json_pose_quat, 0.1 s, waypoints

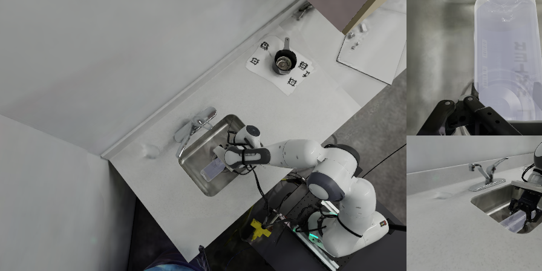R 568 146 -115, 2 52 -86, 100 -6 -1, 66. Camera 499 327 1437, 15 -14 -98, -69 -72 0
{"arm": {"position": [0.568, 0.146, -0.115], "rotation": [0.188, -0.704, -0.658, -0.193], "gripper": 0.066}}

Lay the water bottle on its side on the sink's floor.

{"arm": {"position": [0.569, 0.150, -0.115], "rotation": [0.183, -0.702, -0.660, -0.193], "gripper": 0.026}}
